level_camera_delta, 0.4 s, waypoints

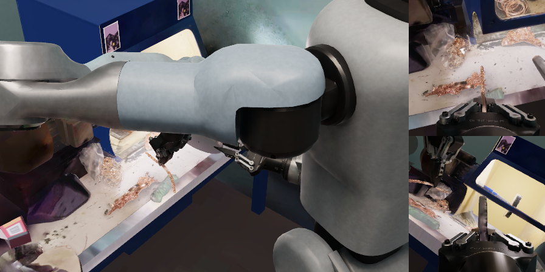R 36 802 1038, -89 2 45, 39 -49 78, 13. L -97 782 947, -25 91 33, 80 0 60, 7. Camera 877, 0 60 80, 100 0 0

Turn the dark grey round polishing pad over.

R501491501435499534487 L500500500500500500493
